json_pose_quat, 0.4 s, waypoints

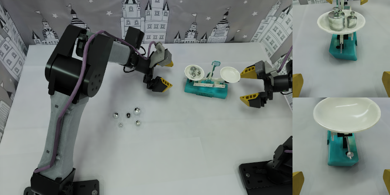R 292 -304 59, 29 82 -49, 95 -32 2, 94. L 367 -47 54, -21 -91 -36, -98 22 1, 94. Camera -79 124 653, 51 -11 -85, -11 -99 6
{"right": {"position": [0.292, -0.304, 0.059], "rotation": [0.286, -0.699, -0.509, -0.414], "gripper": 0.094}, "left": {"position": [0.367, -0.047, 0.054], "rotation": [0.446, 0.518, -0.640, 0.351], "gripper": 0.094}}

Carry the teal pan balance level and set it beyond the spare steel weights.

{"right": {"position": [0.303, -0.271, 0.022], "rotation": [0.343, -0.653, -0.486, -0.469]}, "left": {"position": [0.352, -0.104, 0.022], "rotation": [0.474, 0.487, -0.645, 0.350]}}
